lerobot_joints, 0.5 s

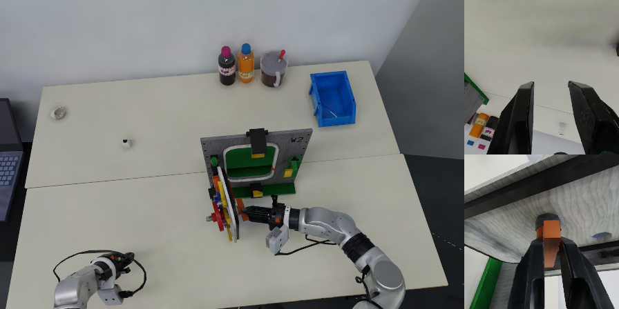R joints -62 -59 61 14 5 -44 15, 325 -14 184, 26 94 -20, 39 8 92, 11. L joints -24 97 -30 9 80 -49 19, 267 308 79, 46 -26 -85, 3 96 -28, 28. Camera 79 22 1017, 44 -2 -90, -8 -100 -2
{"right_j1.pos": -61.6, "right_j2.pos": -58.8, "right_j3.pos": 60.9, "right_j4.pos": 14.0, "right_j5.pos": 5.2, "right_j6.pos": -43.8, "right_j7.pos": 14.6, "right_grip.pos": 13, "left_j1.pos": -24.4, "left_j2.pos": 96.9, "left_j3.pos": -29.6, "left_j4.pos": 8.5, "left_j5.pos": 80.3, "left_j6.pos": -49.3, "left_j7.pos": 18.7, "left_grip.pos": 33}

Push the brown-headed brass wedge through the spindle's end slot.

{"right_j1.pos": -61.6, "right_j2.pos": -58.8, "right_j3.pos": 60.9, "right_j4.pos": 14.0, "right_j5.pos": 5.2, "right_j6.pos": -43.8, "right_j7.pos": 14.6, "right_grip.pos": 0, "left_j1.pos": -37.4, "left_j2.pos": 90.5, "left_j3.pos": -32.8, "left_j4.pos": 17.6, "left_j5.pos": 91.1, "left_j6.pos": -66.6, "left_j7.pos": 11.7, "left_grip.pos": 32}
